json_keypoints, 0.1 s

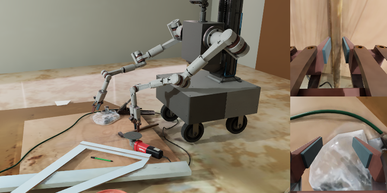R 719 -378 69, 34 -22 -91, -68 -73 -8, 61. L 470 -40 16, -10 -3 -99, 30 -95 0, 23. Camera 1020 1682 937, -32 -88 -34, -94 34 0
{"right": {"points": [677.8, -351.2, 178.5, 746.7, -348.2, 72.2, 691.6, -407.8, 66.0]}, "left": {"points": [481.9, -36.2, 135.3, 476.5, -60.5, 16.0, 463.8, -19.9, 15.9]}}

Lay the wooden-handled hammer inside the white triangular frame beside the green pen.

{"right": {"points": [677.7, -351.3, 178.4, 746.8, -348.3, 72.1, 691.4, -408.0, 65.8]}, "left": {"points": [482.3, -36.5, 136.1, 473.6, -49.9, 16.8, 467.7, -30.8, 16.7]}}
